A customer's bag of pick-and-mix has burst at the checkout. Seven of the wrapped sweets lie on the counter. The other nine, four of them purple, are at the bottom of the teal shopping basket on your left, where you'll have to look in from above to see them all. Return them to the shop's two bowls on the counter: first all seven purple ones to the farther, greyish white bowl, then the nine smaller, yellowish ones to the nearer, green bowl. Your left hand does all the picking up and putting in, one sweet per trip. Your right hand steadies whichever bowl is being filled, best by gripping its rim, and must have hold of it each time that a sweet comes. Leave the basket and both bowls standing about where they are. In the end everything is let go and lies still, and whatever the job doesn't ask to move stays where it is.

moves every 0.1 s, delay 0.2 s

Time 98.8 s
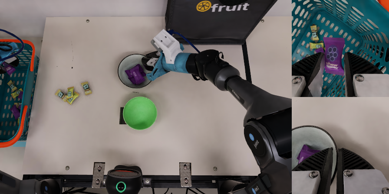C574 R497666335435565539563517576007 L376669331485597519584502554029

L569453494501525500490
L578467496502524499490
L583477495502523499490
L585488495502522498490
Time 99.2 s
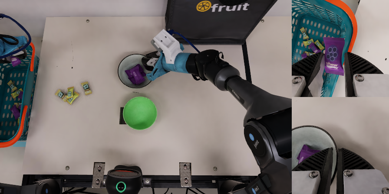C574 R497666335435565539563517576007 L396650329490596525596502528029

L585495494501521497490
L585498494501521497490
L586500494501521497490
L586501495502521497490
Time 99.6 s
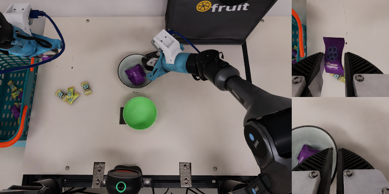C574 R497666335435565539563517576007 L425644328500596529600500501029

L586501497502520497490
L587505500503520497490
L587509501504521498490
L579522498504522499490
